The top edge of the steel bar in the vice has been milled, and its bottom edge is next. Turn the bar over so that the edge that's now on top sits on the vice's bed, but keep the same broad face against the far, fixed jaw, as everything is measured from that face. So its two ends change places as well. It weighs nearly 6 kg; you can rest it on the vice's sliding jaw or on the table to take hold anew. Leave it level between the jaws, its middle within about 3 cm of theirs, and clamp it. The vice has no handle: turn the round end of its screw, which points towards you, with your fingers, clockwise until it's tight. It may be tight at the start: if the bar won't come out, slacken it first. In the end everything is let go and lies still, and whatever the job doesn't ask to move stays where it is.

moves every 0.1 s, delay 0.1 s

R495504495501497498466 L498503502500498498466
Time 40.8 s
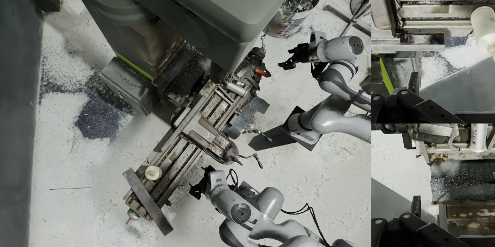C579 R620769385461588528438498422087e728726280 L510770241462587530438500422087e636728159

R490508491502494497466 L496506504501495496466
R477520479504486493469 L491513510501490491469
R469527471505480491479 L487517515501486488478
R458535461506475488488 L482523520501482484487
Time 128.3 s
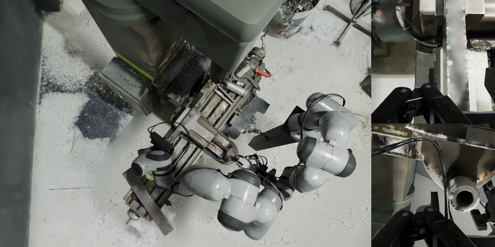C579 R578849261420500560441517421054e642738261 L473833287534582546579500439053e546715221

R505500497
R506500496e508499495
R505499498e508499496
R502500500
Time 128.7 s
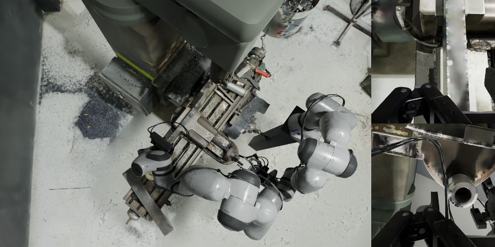C579 R580849260420500560441517421054e643739260 L473833287534582546579500439053e546715221

hold
R499500502
hold
hold
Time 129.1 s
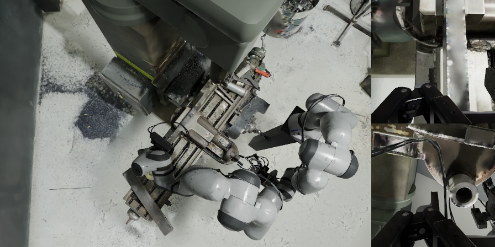C579 R580849260420499561440517422054e644739259 L473833287534582546579500439053e546715221

hold
hold
hold
hold
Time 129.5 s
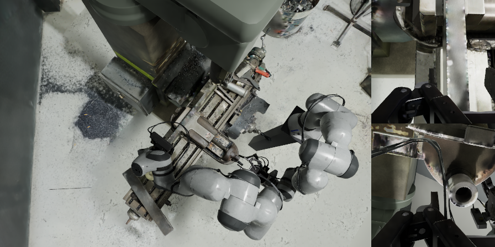C579 R580849260420500560440517422054e644738259 L473833287534582546579500439053e546715221

hold
hold
hold
hold
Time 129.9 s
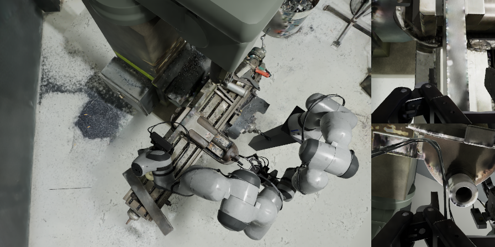C579 R580849260420500560440517422054e644738259 L473833287534582546579500439053e546715221

hold
hold
hold
hold
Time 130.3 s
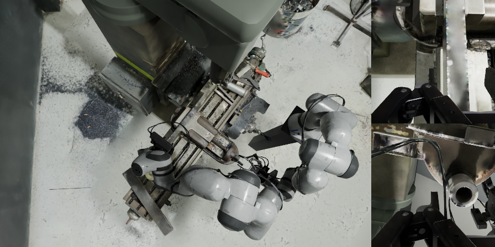C579 R580849260420500561440517422054e644738259 L473833287534582546579500439053e546715221

done
